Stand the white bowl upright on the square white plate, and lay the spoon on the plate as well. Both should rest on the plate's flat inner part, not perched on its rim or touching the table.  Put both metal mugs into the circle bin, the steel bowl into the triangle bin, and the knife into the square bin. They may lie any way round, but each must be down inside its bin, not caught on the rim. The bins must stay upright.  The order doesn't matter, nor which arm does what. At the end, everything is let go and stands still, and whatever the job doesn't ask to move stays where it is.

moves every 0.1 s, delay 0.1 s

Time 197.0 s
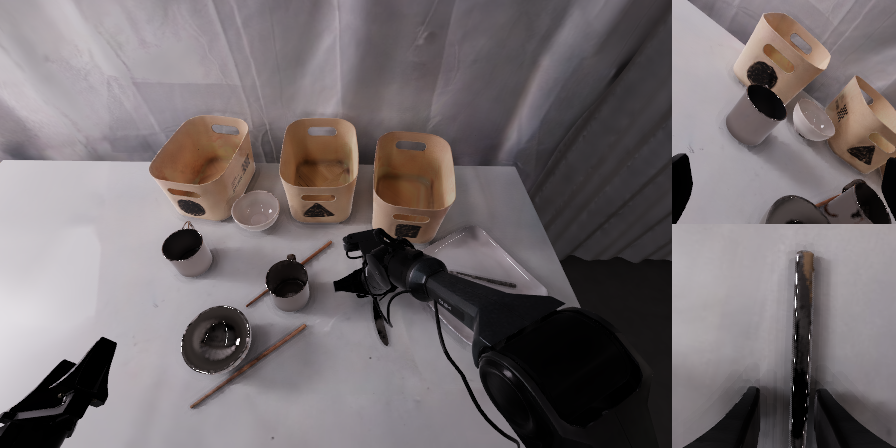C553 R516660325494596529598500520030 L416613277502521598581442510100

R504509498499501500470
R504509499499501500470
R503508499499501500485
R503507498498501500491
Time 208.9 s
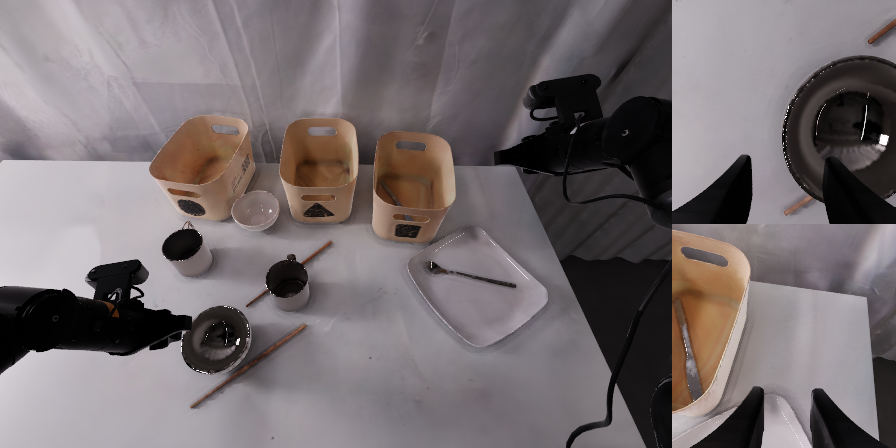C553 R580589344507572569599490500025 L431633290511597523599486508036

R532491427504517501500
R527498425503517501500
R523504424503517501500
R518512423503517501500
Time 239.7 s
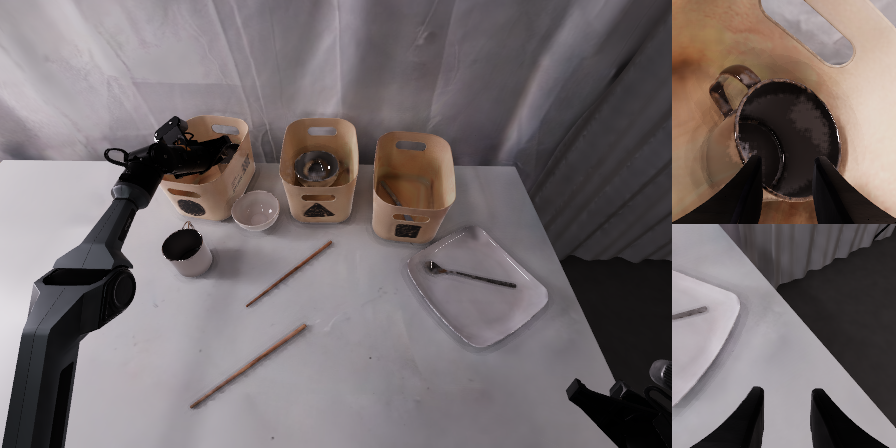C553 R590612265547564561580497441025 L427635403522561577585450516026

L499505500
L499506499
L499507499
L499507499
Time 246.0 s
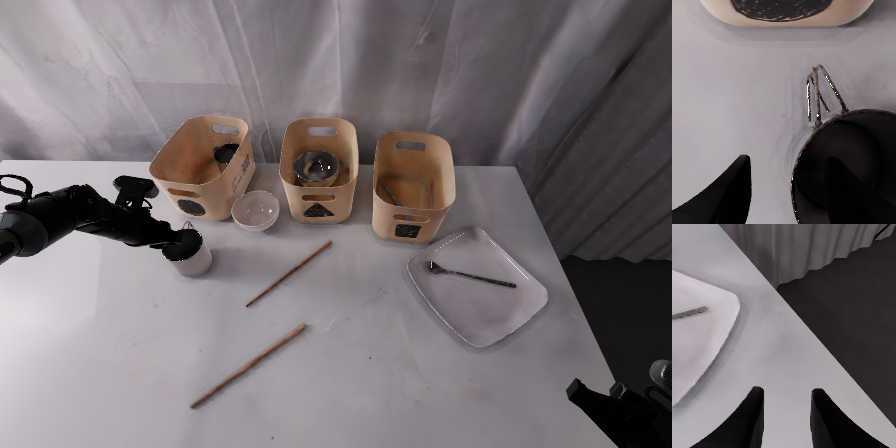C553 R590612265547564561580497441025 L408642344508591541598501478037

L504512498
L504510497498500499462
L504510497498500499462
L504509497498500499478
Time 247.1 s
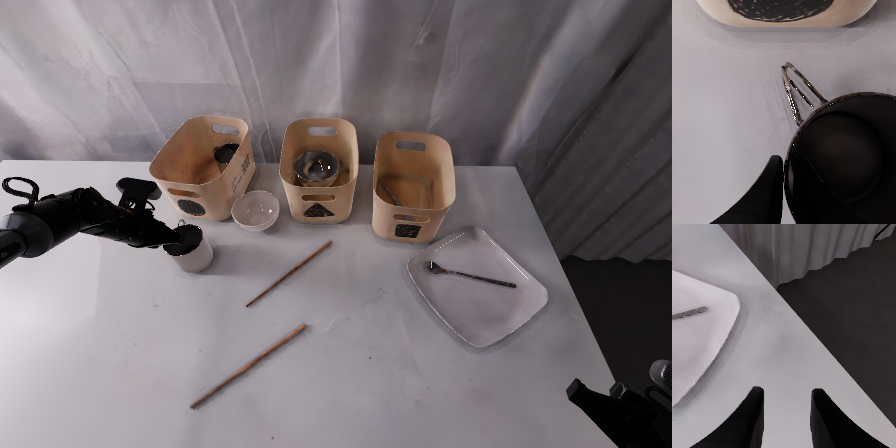C553 R590612265547564561580497441025 L409644345508591540598501478005

L503481496
L503478497
L502484498
L502492498
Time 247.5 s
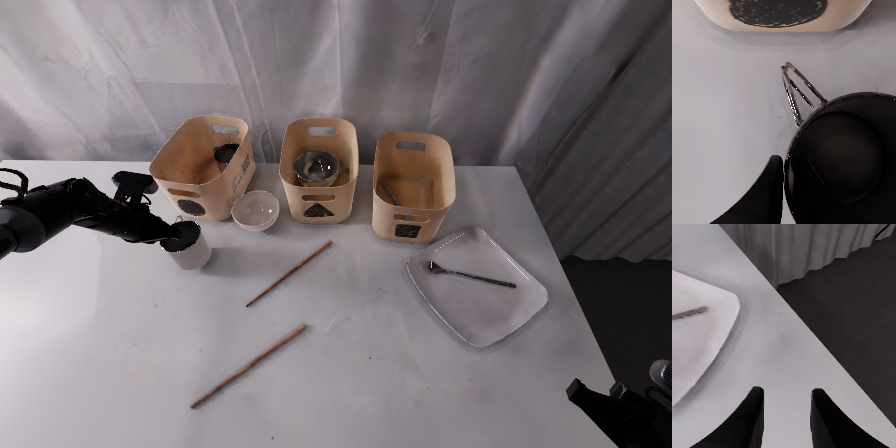C553 R590612265547564561580497441025 L409638344509591540598500478005

L502497498
L502498498
L502498498
L502498498
L502498498
L502497498
L502497498
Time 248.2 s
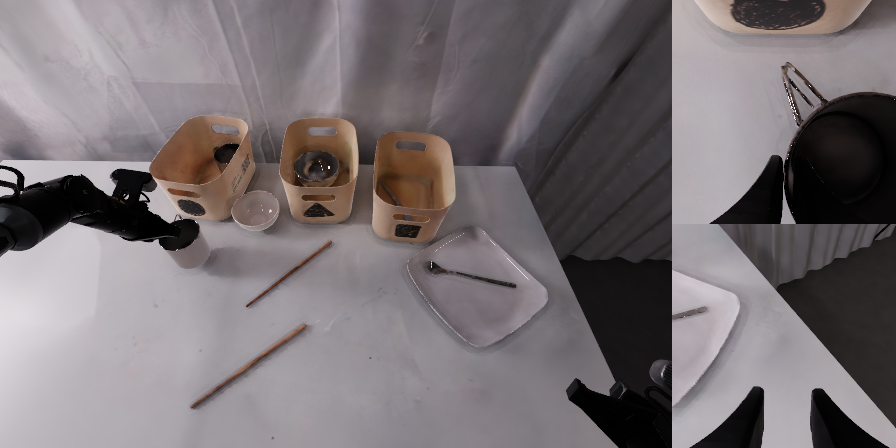C553 R590612265547564561580497441025 L409638344509592539598500478005

L501498499
L501498500
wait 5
L501489502501500500496
L501478505502501500496
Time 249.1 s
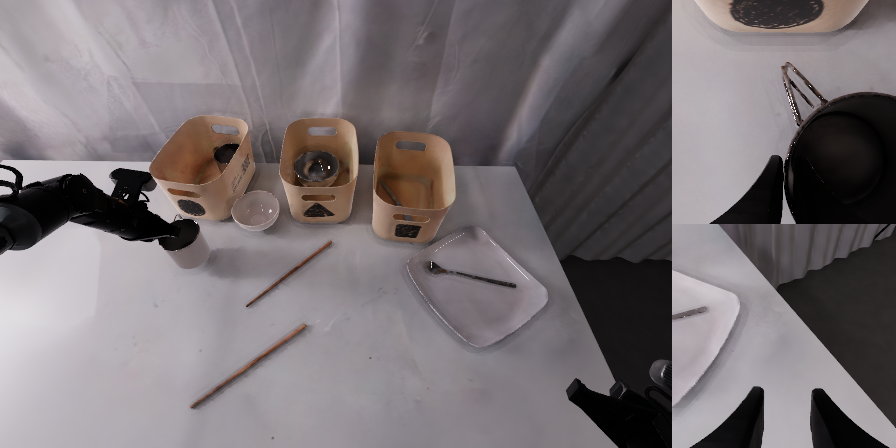C553 R590612265547564561580497441025 L409637344509592539598500478005

L501456510504501501496
L500440513506501502496
L498428517509500504496
L496423520511501506496
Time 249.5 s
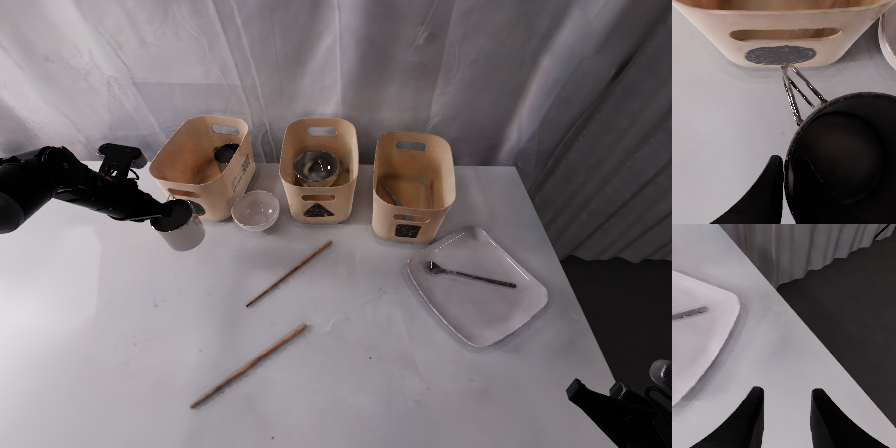C553 R590612265547564561580497441025 L409622348508590544597503477005

L494427530514501510496
L493432539516501513496
L494450555518501516496
L495467567520502518496
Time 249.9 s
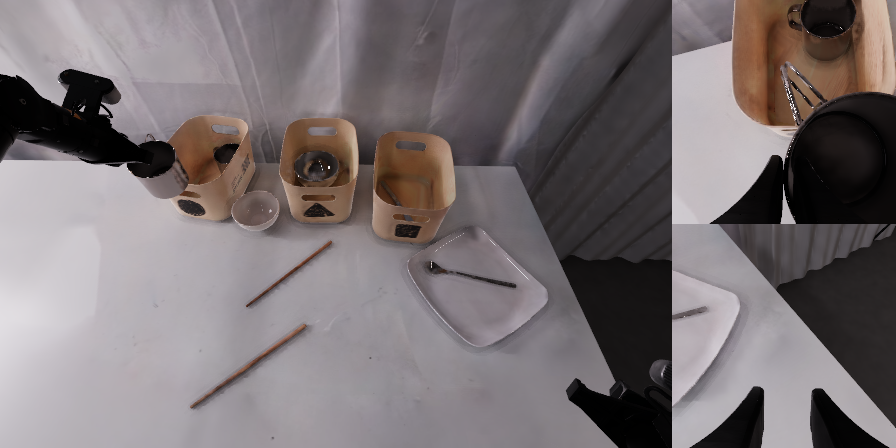C553 R590612265547564561580497441025 L408592363497577563595522478005

L499489571519503519496
L502500572519503519496
L504519562513503516496
L505532552508503512496
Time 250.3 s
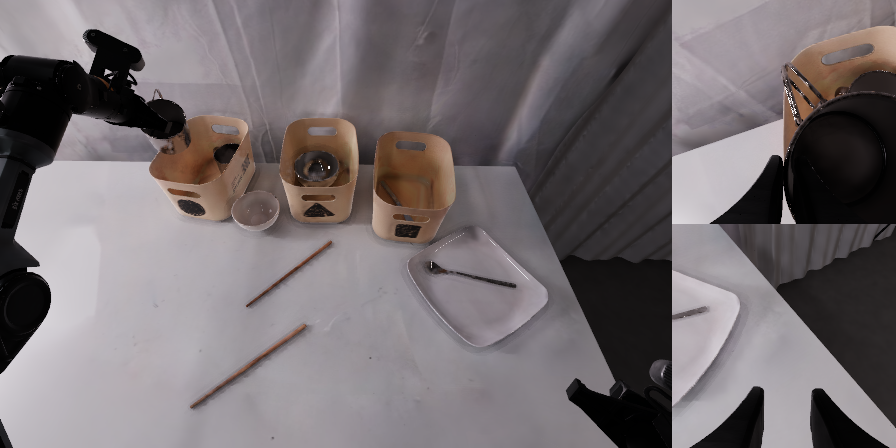C553 R590612265547564561580497441025 L409591385486562577587544480005

L502544536502502508496
L500549525498501505496
L499550517496501503496
L498550513495501502496
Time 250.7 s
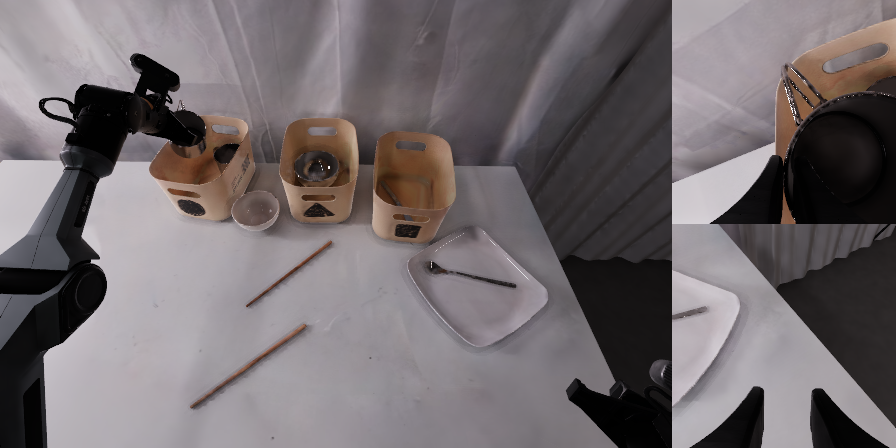C553 R590612265547564561580497441025 L410607393483563576584549477005

L498551511494500501496
L498553509493500500496
L497554507493500500496
L497553504492500500496
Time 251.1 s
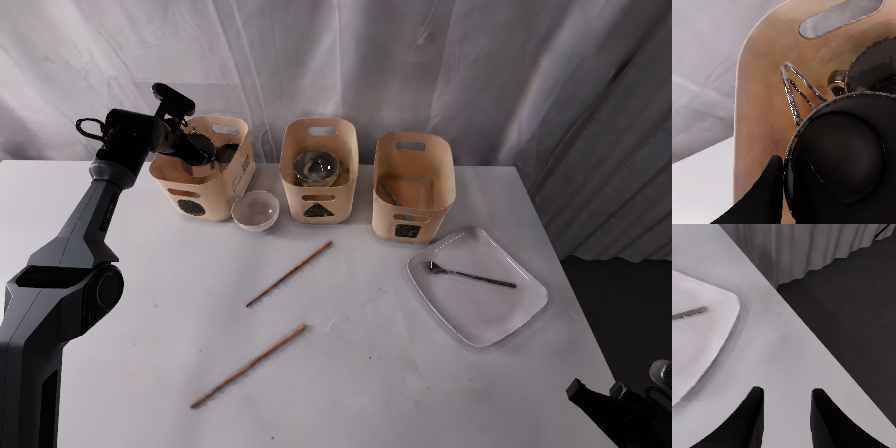C553 R590612265547564561580497441025 L410623395483569570584548473005

L498544502494500500496
L499536502495500500496
L499526502497500500496
L499520502498500500496
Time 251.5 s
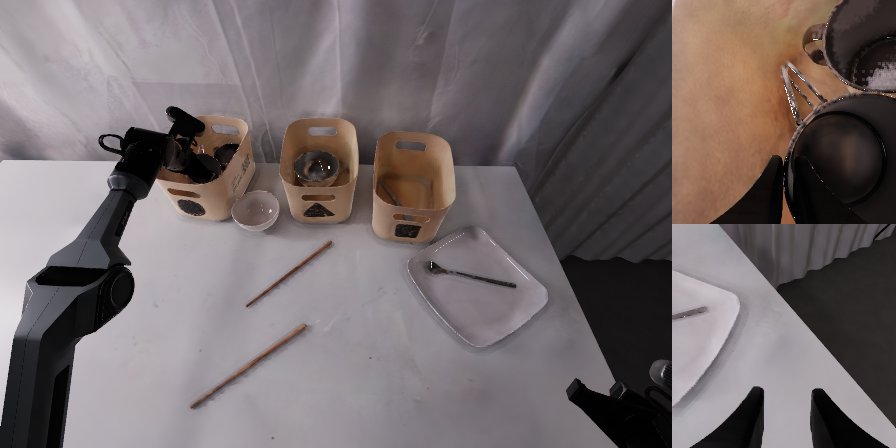C553 R590612265547564561580497441025 L409634395483574565584546470005

L499513502
L499508502
L499506502500500500522
L500506501500501500522
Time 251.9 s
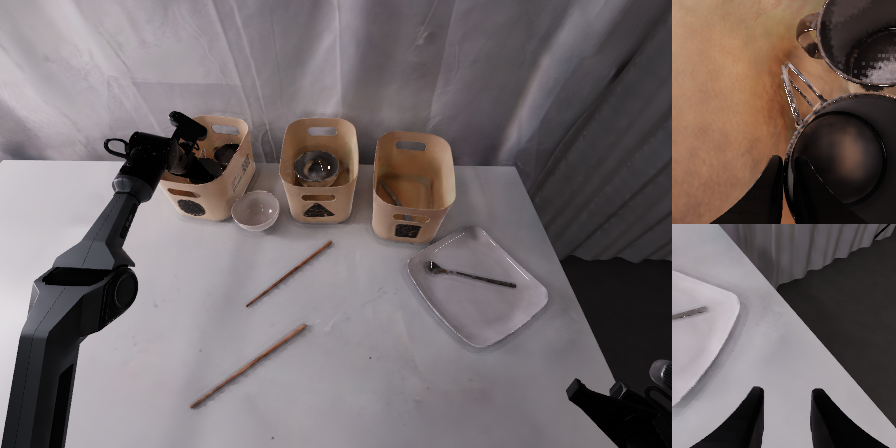C553 R590612265547564561580497441025 L409636395483574565584546470011

L500507501499501500514
L499508501
L499507501
L499511499
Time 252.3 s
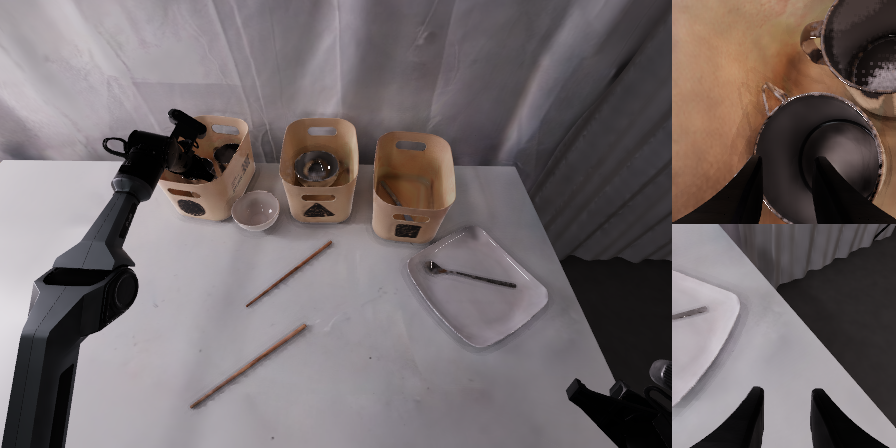C553 R590612265547564561580497441025 L409634396483573566583547470025

L499513499
L499513499
L499512499
L499513499
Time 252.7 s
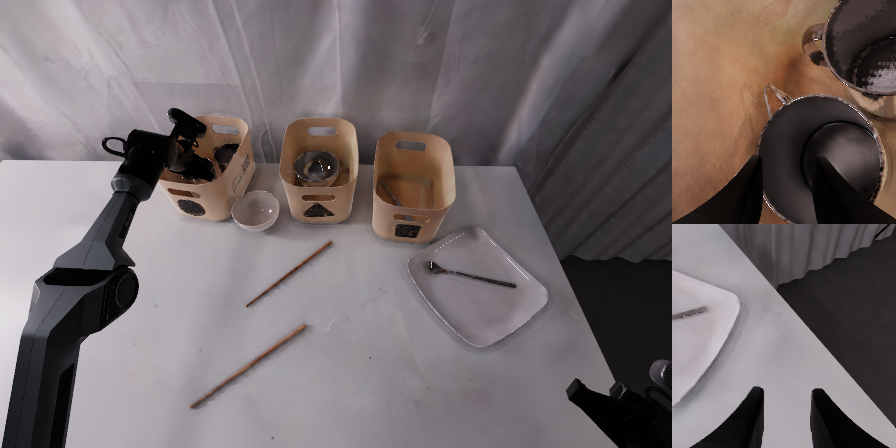C553 R590612265547564561580497441025 L409634395483573566583547470025

L499513499
L499513499
L499513499
L499513499
L499513499
L499513499
L499513499
L499513499
L499513499
L499513499
L499513499
L499513499
L499513499
L499513499
L499513499
L499514499
L499513499
L499513499
L499513499
L499513499
L499513499
L500502499500500500508
L500491500502500500508
L502467500506501500500
L503443501510501500500
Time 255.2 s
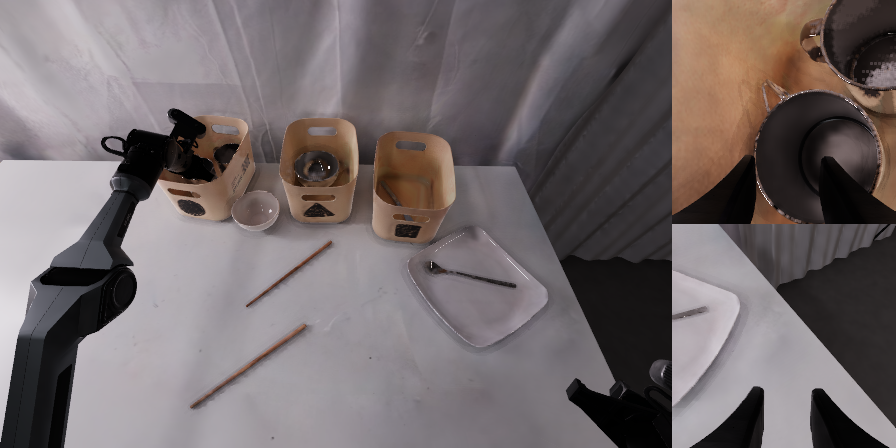C553 R590612265547564561580497441025 L409633395483573566584546470032

L513437496510504499500
L522441490508507498500
L540462480501513496500
L556479474497518495500
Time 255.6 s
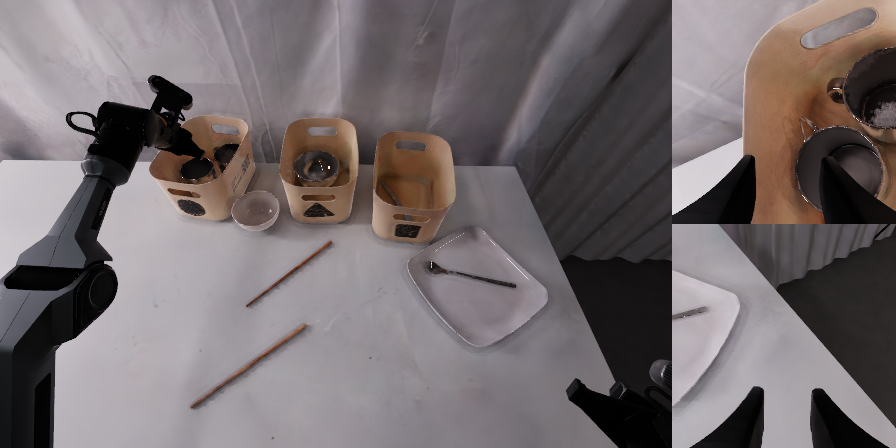C553 R590612265547564561580497441025 L414610392487566574583547471032

L568499466492522493500
L573511459489524492500
L571522454488524492500
L568527451489523491500
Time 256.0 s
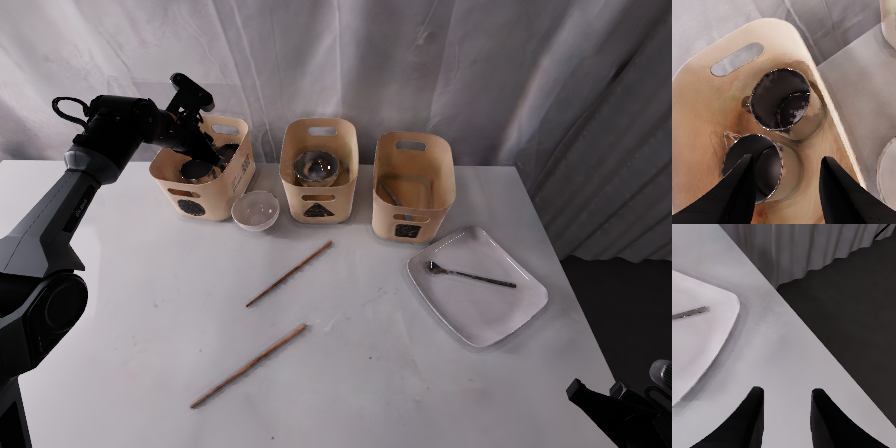C553 R590612265547564561580497441025 L437610377511575565577536446032

L560537453490520491500
L553544456492518491500
L537550467495513494500
L524553476497508496500
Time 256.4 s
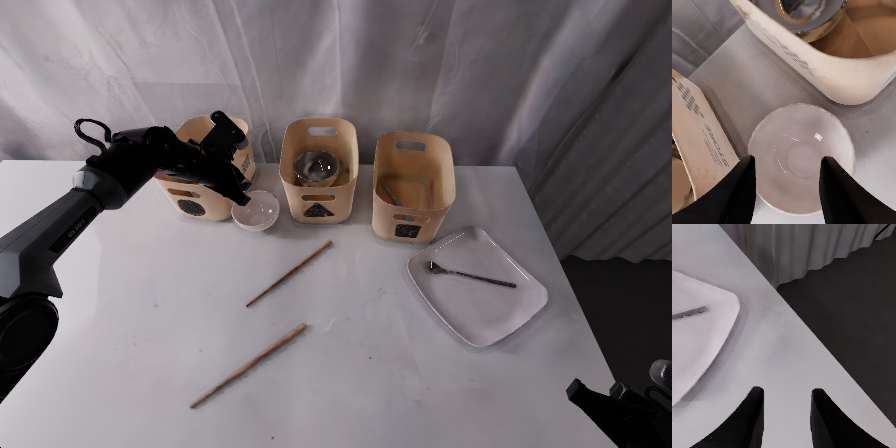C553 R590612265547564561580497441025 L455623361531580551566521428032

L511543488499504498500
L503532495
L500518500
L499512501
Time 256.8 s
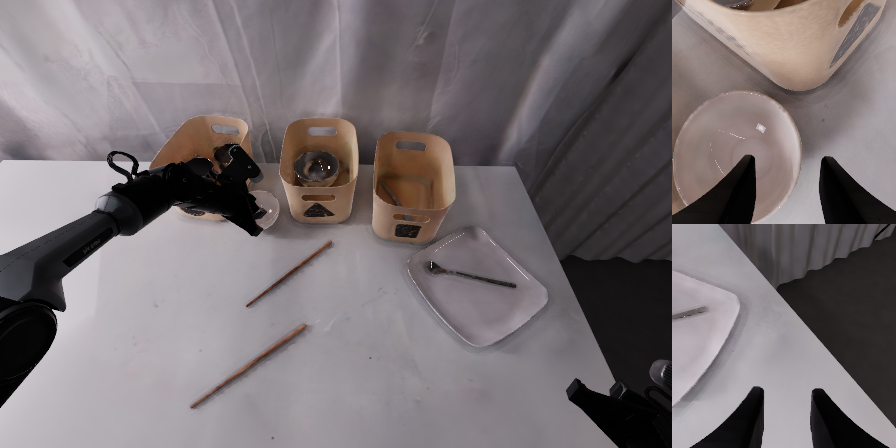C553 R590612265547564561580497441025 L458632357534580549563519425033

L498509501
L498509501
L499509501
L498509501
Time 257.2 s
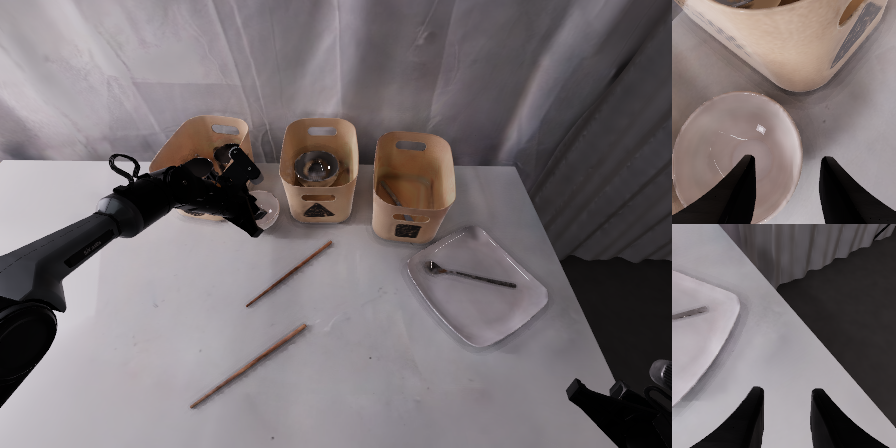C553 R590612265547564561580497441025 L458633357534580550563520425033

L498509500
L498509501
L498509501
L498509501
L498509501
L498509501
L498509500
L498508500
L498505500
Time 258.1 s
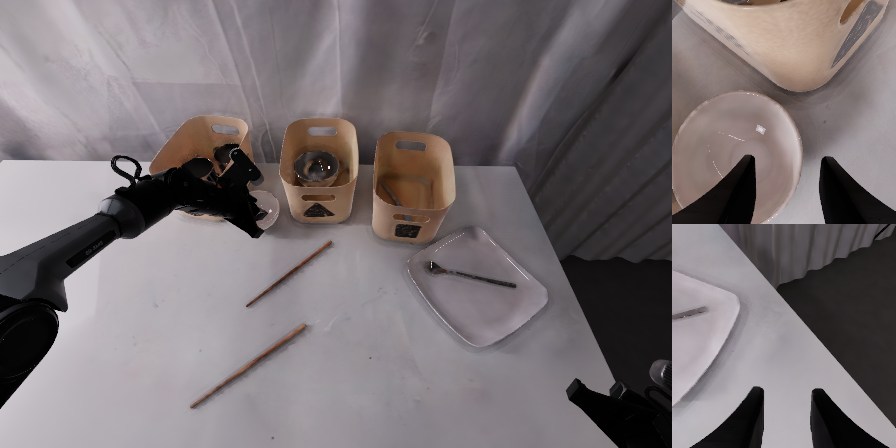C553 R590612265547564561580497441025 L458634357534580550563520425033

L499503500
L499503500
L499503500
L499503500
L499503500
L499502500
L499502500
L499503500
L499502500
L499503500
L501511503
L504520506
L508532510
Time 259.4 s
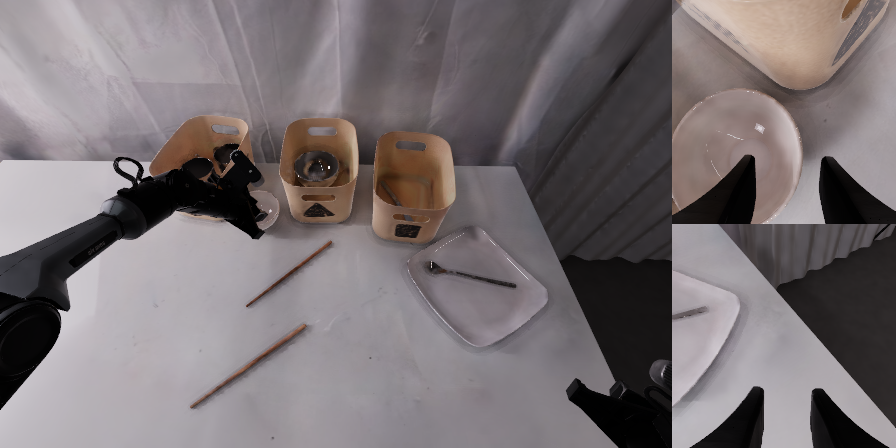C553 R590612265547564561580497441025 L458637358534580550563520425033

L511538514
L511532513
L510523511
L507513509
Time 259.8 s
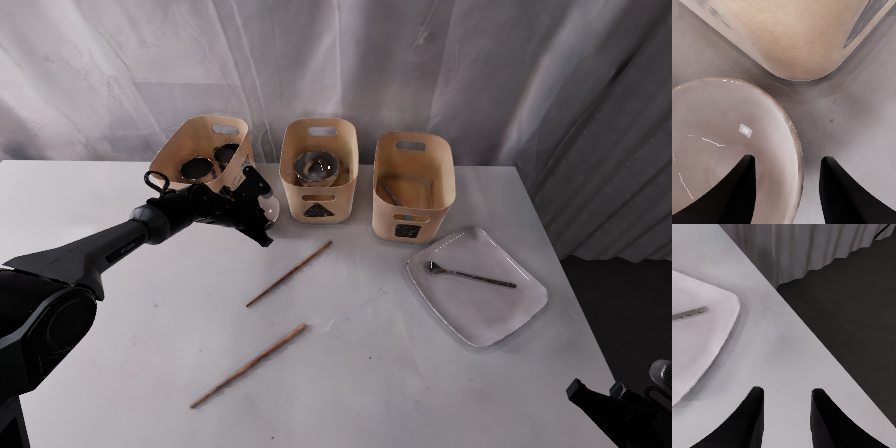C553 R590612265547564561580497441025 L460649361533581549564519425033

L506509508
L504504505
L504502503
L503499502501500500467
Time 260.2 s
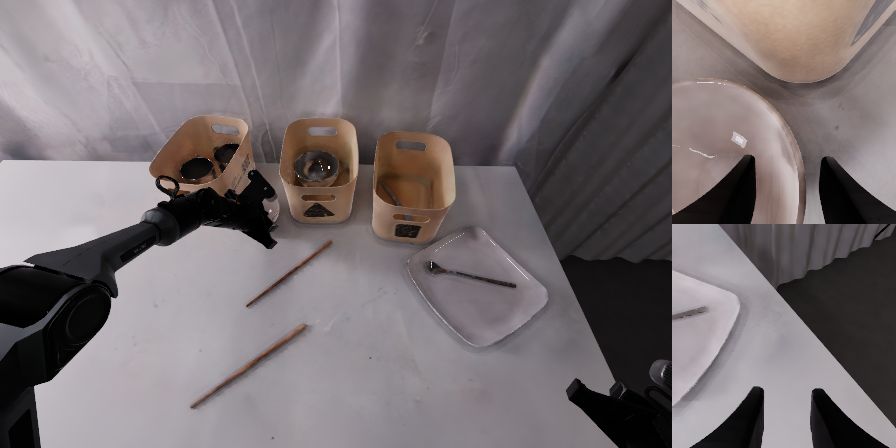C553 R590612265547564561580497441025 L461651362533580549564519425033

L503499502501500500467
L503499502501500500483
L502499501501500500494
L502499501501500500494
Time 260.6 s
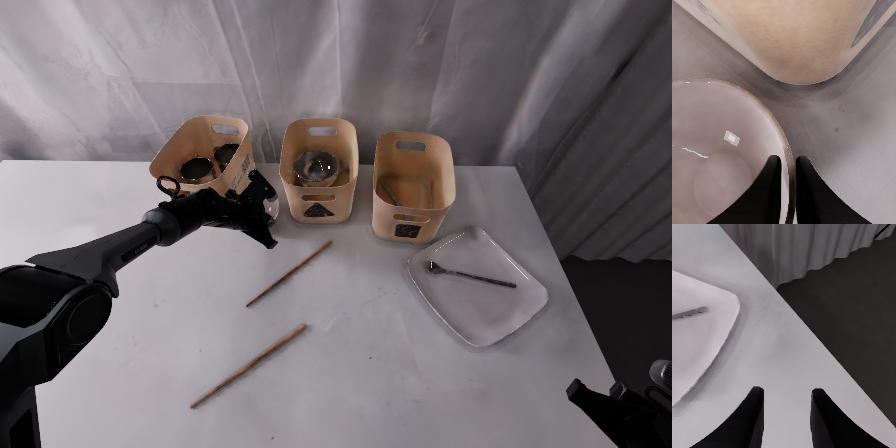C553 R590612265547564561580497441025 L461651362533580550564519426007

L502499501501500500494
L502495501
L502491501
L502484501
L502476500
L502471500
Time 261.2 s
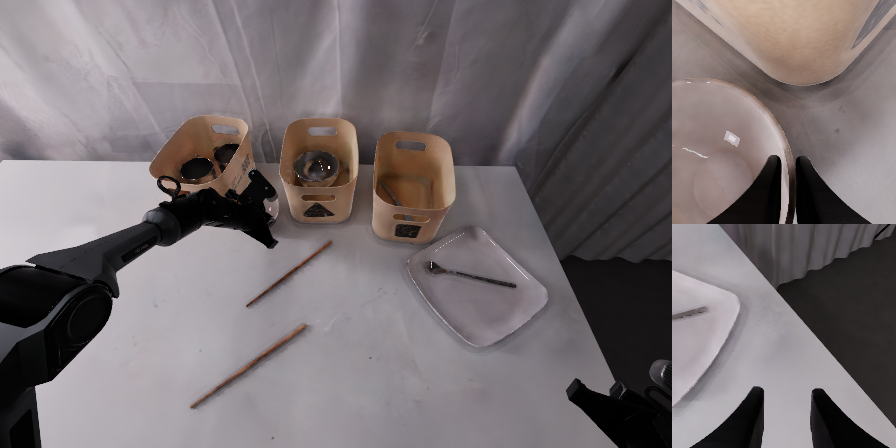C553 R590612265547564561580497441025 L461651362533581549565519426007

L502468500
L502475501
L501483500
L501488500
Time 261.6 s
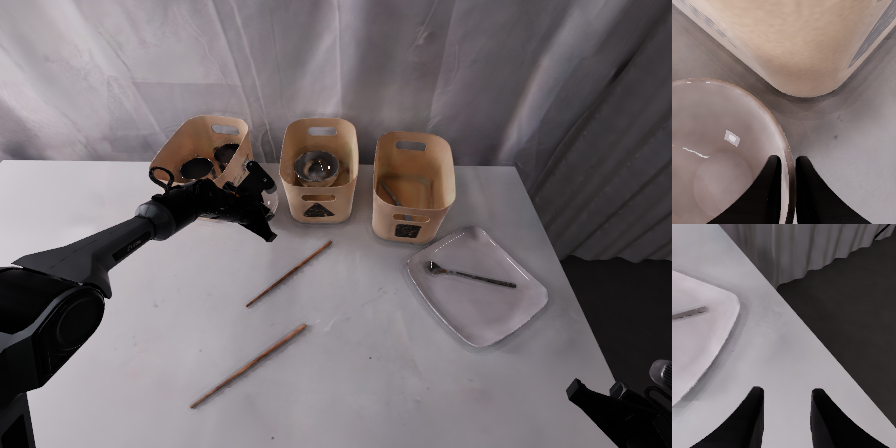C553 R590612265547564561580497441025 L461645363533580550564519426007

L501489500
L501489500
L501489500
L501489501
L501489501
L501489501
L501489501
L501489500
L501490500
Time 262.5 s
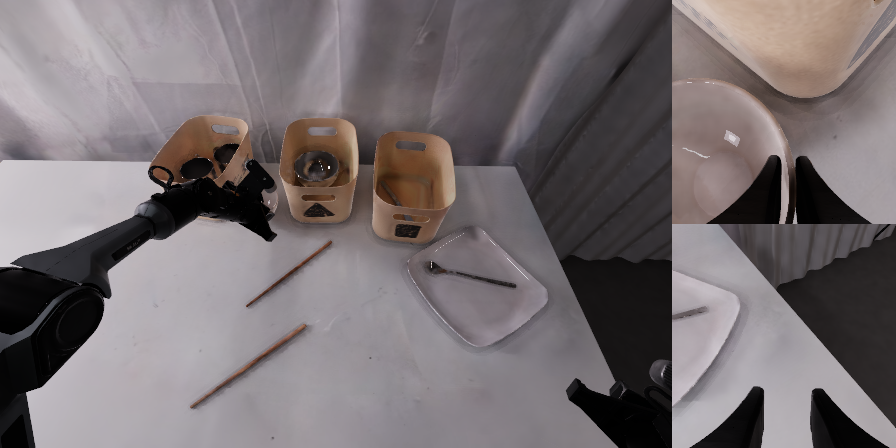C553 R590612265547564561580497441025 L461644363533580550564519426007

L501493500
L501495500
L501496500
L501496500
L501496500
L501496500
L501496500
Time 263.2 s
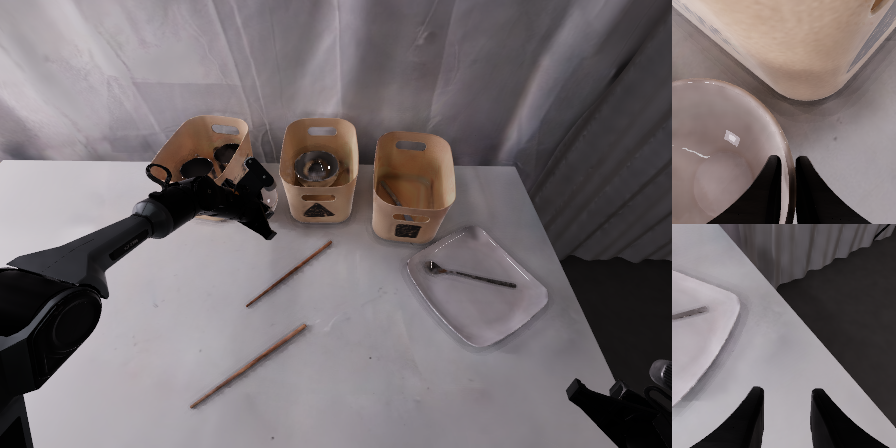C553 R590612265547564561580497441025 L461643363533580550564520426007

L501497500
hold
hold
hold
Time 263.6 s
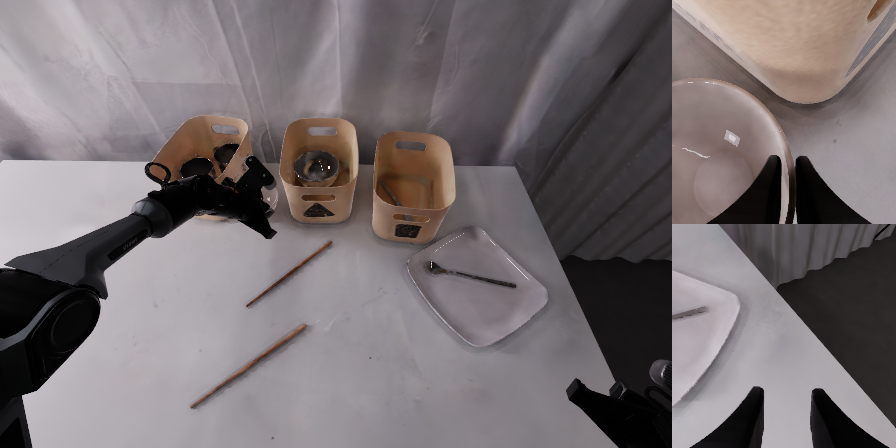C553 R590612265547564561580497441025 L462642363533580550564520426007

hold
L500491499
L500481497500501499494
L499460493
L498444489500502499494
L496436484
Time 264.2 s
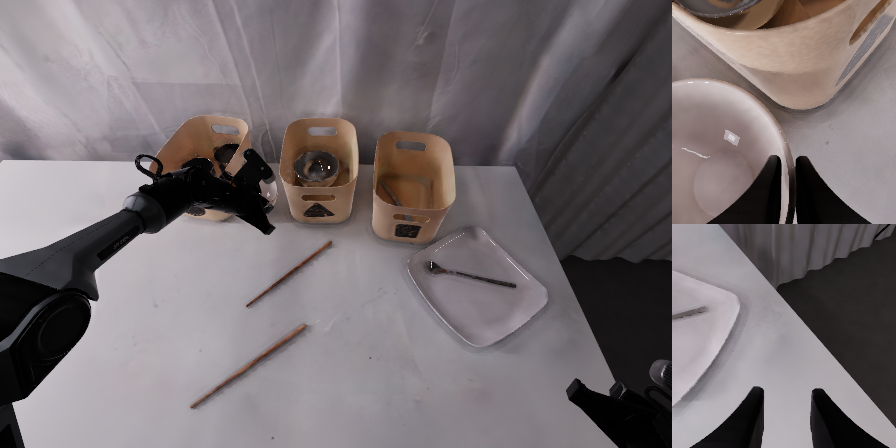C553 R590612265547564561580497441025 L463632361535580549563519424007

L493435481
L497447482
L503459485500501500494
L527472489502505500494
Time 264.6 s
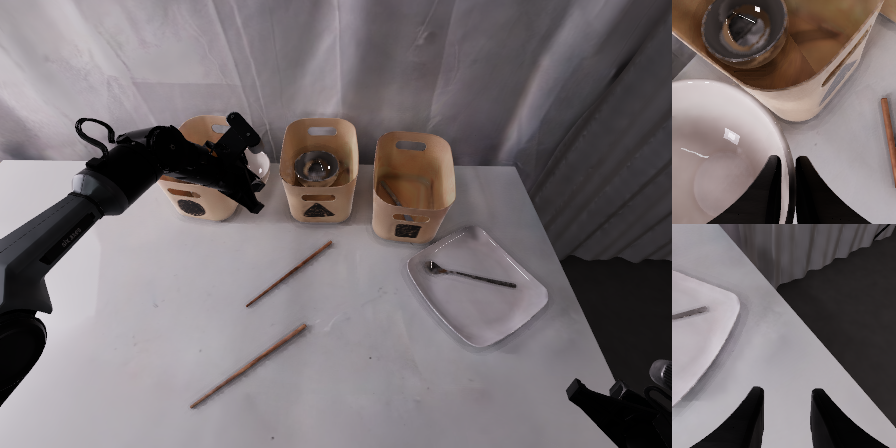C553 R590612265547564561580497441025 L462611356536579550562520424007

L547479491503509500494
L568485491504512499494
L576493491505513498494
L578503489504513498494
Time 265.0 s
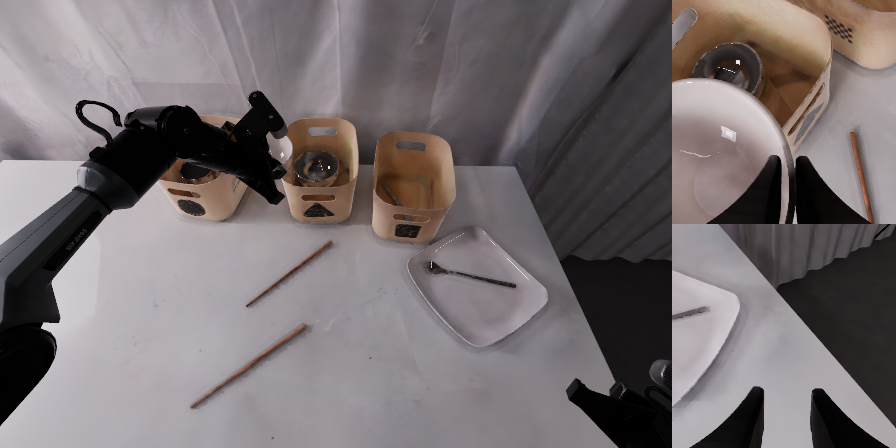C553 R590612265547564561580497441025 L482601352544574551553525419007

L577508488504513498494
L577508486504512497494
L576507483505512496494
L575508479505512495494
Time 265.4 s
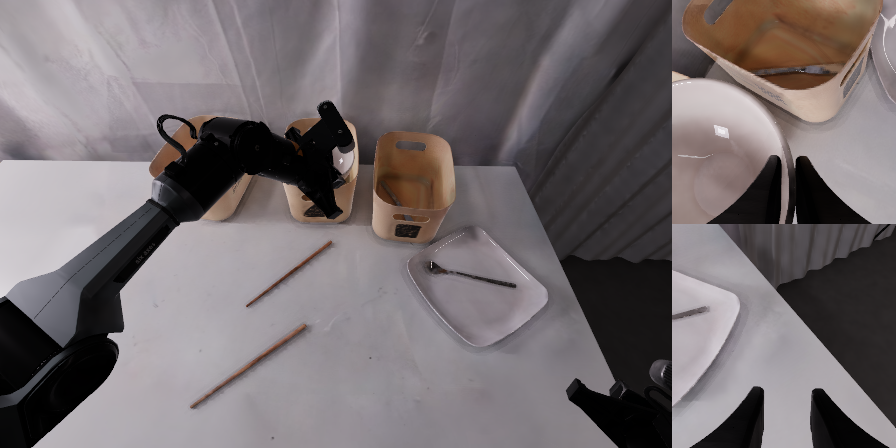C553 R590612265547564561580497441025 L508602345553571546539527412007

L574509477505512495494
L573512473505512495494
L572515470504511496494
L569520466504511496494
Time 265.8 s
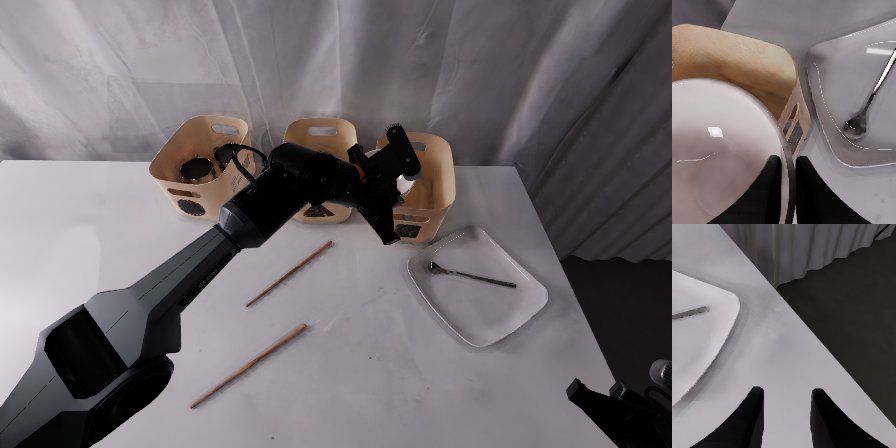C553 R590612265547564561580497441025 L532605334563567540527530408007

L566524464503511496494
L562531462502511497494
L559537462501511498494
L553546463500510500494
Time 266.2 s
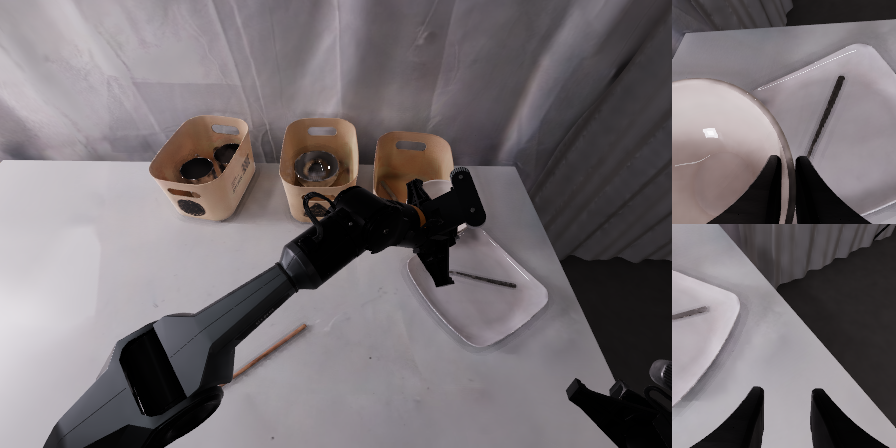C553 R590612265547564561580497441025 L553613319570564532514531406007

L547554465500509501494
L535561473499507502494
L526563480498506503494
L516559489498504504494
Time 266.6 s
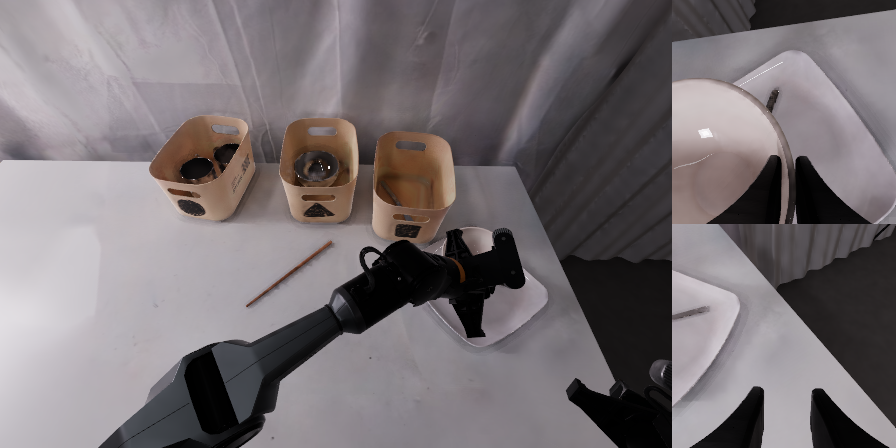C553 R590612265547564561580497441025 L566631306570567523503529404007

L508554496498503504494
L503540500499501503494
L502529501499501501494
L502520502
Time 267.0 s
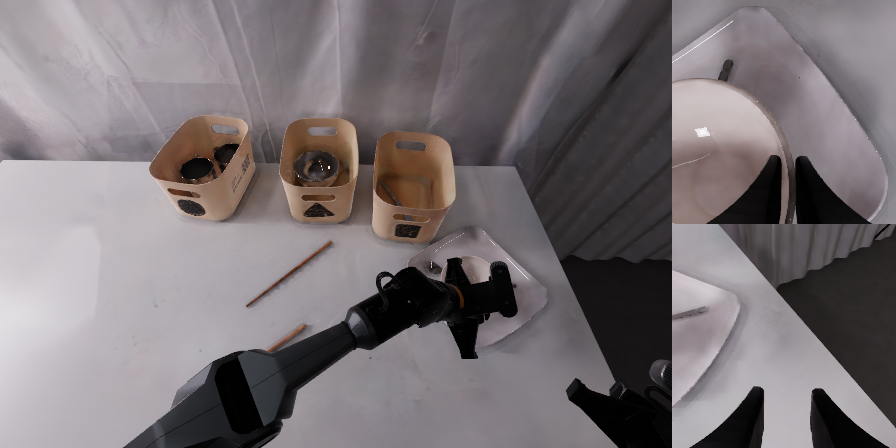C553 R590612265547564561580497441025 L567646304567572520500527404007

L502518502500501500494
L501516501
L501512501
L501508501
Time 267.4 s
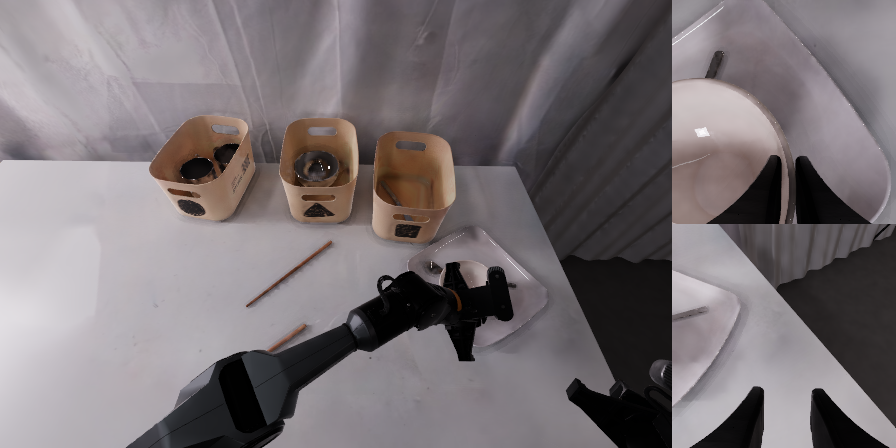C553 R590612265547564561580497441026 L567649304566572519499526404007

L501506502
L501507502
L501507502
L501507502
L501506502
L501507501
L501506501
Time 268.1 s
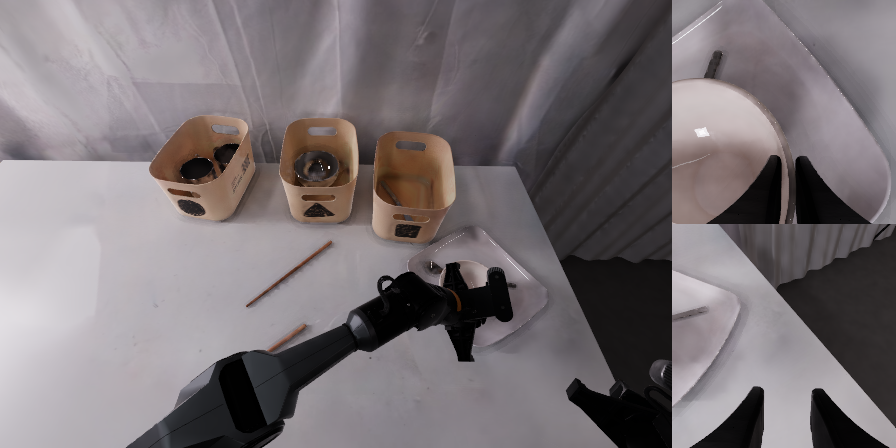C553 R590612265547564561580497441026 L567649304567572519499527404007

L501506501
L501504501
L501504501
L501504501
L501504501
L501504501
L501504501
L501503501
L501503501
